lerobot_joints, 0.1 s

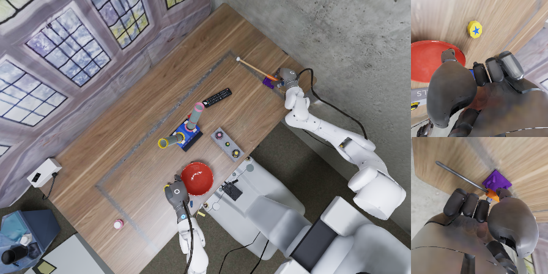R joints -68 -42 -1 -115 -36 -74 20, 461 -544 50, 25 1 -97, -16 99 -3, 15, tips -43 -149 233, -42 -174 233, -17 -140 135, 2 -140 134, 18 -144 125. L joints 73 70 12 -136 50 15 -27, 445 205 100, 19 16 -97, 97 -19 15, 64, tips -68 128 230, -67 203 229, -28 144 137, -6 147 132, 11 152 128. Camera 395 82 1123, 11 -13 -98, -74 -68 0
{"right_j1.pos": -67.8, "right_j2.pos": -41.8, "right_j3.pos": -0.8, "right_j4.pos": -114.9, "right_j5.pos": -36.4, "right_j6.pos": -73.6, "right_j7.pos": 19.8, "right_grip.pos": 16, "right_thumb_x.pos": -43.4, "right_thumb_y.pos": -148.8, "right_thumb_z.pos": 233.3, "right_index_x.pos": -42.4, "right_index_y.pos": -173.6, "right_index_z.pos": 233.1, "right_middle_x.pos": -16.7, "right_middle_y.pos": -140.0, "right_middle_z.pos": 135.4, "right_ring_x.pos": 2.3, "right_ring_y.pos": -140.3, "right_ring_z.pos": 134.4, "right_little_x.pos": 17.9, "right_little_y.pos": -144.5, "right_little_z.pos": 124.8, "left_j1.pos": 73.2, "left_j2.pos": 70.2, "left_j3.pos": 11.8, "left_j4.pos": -135.7, "left_j5.pos": 50.1, "left_j6.pos": 14.7, "left_j7.pos": -27.4, "left_grip.pos": 66, "left_thumb_x.pos": -67.8, "left_thumb_y.pos": 128.3, "left_thumb_z.pos": 229.9, "left_index_x.pos": -66.7, "left_index_y.pos": 203.4, "left_index_z.pos": 229.4, "left_middle_x.pos": -27.5, "left_middle_y.pos": 143.7, "left_middle_z.pos": 136.6, "left_ring_x.pos": -6.1, "left_ring_y.pos": 147.5, "left_ring_z.pos": 132.2, "left_little_x.pos": 11.2, "left_little_y.pos": 151.9, "left_little_z.pos": 127.9}

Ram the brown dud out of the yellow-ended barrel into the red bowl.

{"right_j1.pos": -67.8, "right_j2.pos": -42.4, "right_j3.pos": -0.6, "right_j4.pos": -115.7, "right_j5.pos": -36.6, "right_j6.pos": -74.2, "right_j7.pos": 20.1, "right_grip.pos": 0, "right_thumb_x.pos": -43.4, "right_thumb_y.pos": -148.8, "right_thumb_z.pos": 233.3, "right_index_x.pos": -42.4, "right_index_y.pos": -173.4, "right_index_z.pos": 233.1, "right_middle_x.pos": -16.7, "right_middle_y.pos": -140.0, "right_middle_z.pos": 135.4, "right_ring_x.pos": 2.3, "right_ring_y.pos": -140.3, "right_ring_z.pos": 134.5, "right_little_x.pos": 17.9, "right_little_y.pos": -144.5, "right_little_z.pos": 124.8, "left_j1.pos": 60.3, "left_j2.pos": 63.5, "left_j3.pos": 25.2, "left_j4.pos": -139.5, "left_j5.pos": 65.3, "left_j6.pos": 16.5, "left_j7.pos": -40.0, "left_grip.pos": 69, "left_thumb_x.pos": -67.7, "left_thumb_y.pos": 128.6, "left_thumb_z.pos": 229.9, "left_index_x.pos": -66.6, "left_index_y.pos": 203.1, "left_index_z.pos": 229.4, "left_middle_x.pos": -27.5, "left_middle_y.pos": 143.7, "left_middle_z.pos": 136.6, "left_ring_x.pos": -6.1, "left_ring_y.pos": 147.5, "left_ring_z.pos": 132.2, "left_little_x.pos": 11.2, "left_little_y.pos": 151.8, "left_little_z.pos": 127.9}
